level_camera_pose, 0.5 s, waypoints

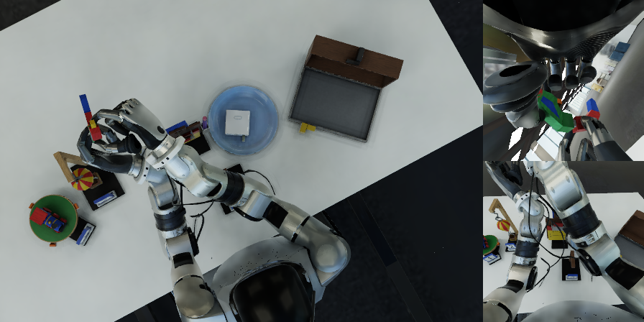R -250 916 112, -98 -4 -20, 17 42 -89, 26, tips -5 -71 136, -6 -111 134, 5 -76 88, 19 -80 86, 30 -85 75. L -273 967 126, -13 -58 80, -90 -27 -34, 11, tips 0 83 132, -3 107 131, 7 79 84, 22 81 85, 36 82 77. Camera 1339, 0 100 7, 100 0 0
R437729278402496480517542411026t500500500i500500500m500500500r500500500l500500500 L432742281487442580410473466011t500500500i500500500m500500500r500500500l500500500

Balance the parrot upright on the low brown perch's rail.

R437729278402497480517541410000 L433740280487443581410473466000
